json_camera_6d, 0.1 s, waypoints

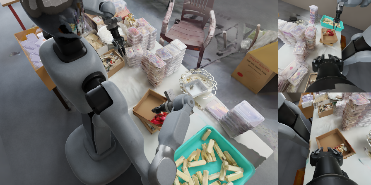R 92 107 1160, -40 17 90, 83 -34 43, 24. L -107 -259 1289, 33 87 37, -65 49 -58, 22. Camera 1220, 1 -54 -84
{"right": {"position": [0.092, 0.107, 1.160], "rotation": [-0.383, -0.924, 0.008, 0.833, -0.341, 0.435], "gripper": 0.024}, "left": {"position": [-0.107, -0.259, 1.289], "rotation": [0.685, 0.051, -0.727, -0.652, 0.489, -0.580], "gripper": 0.022}}

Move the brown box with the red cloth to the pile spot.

{"right": {"position": [0.080, 0.102, 1.161], "rotation": [-0.550, -0.834, 0.054, 0.736, -0.453, 0.503], "gripper": 0.022}, "left": {"position": [-0.043, -0.195, 1.260], "rotation": [0.655, 0.107, -0.748, -0.687, 0.497, -0.530], "gripper": 0.022}}
